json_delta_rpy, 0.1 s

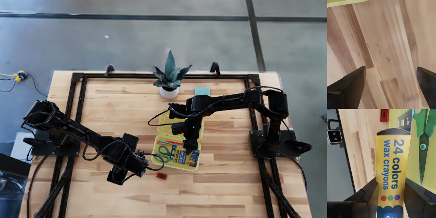R -62 -89 117, -65 13 -75, 73 -15 -66, 22. L -102 165 121, 13 -4 -99, -94 31 -14, 55. Camera -301 26 1046, 42 -1 -91, 0 -100 1

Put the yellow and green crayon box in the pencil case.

{"right": {"position": {"x": -0.2, "y": 0.7, "z": -4.9}, "rotation": {"roll": -0.2, "pitch": 0.1, "yaw": 0.0}, "grip": 0.00}}
